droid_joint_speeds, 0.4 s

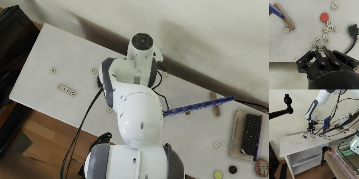R joints 15 59 5 -89 -4 139 18, 587 222 14, -16 -1 -99, -7 100 0, 28. Camera 381 127 1266, 12 6 -99, 43 -90 0

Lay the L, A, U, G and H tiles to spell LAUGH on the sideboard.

[0.00, -0.01, 0.00, -0.01, 0.00, 0.00, 0.00, 1.00]
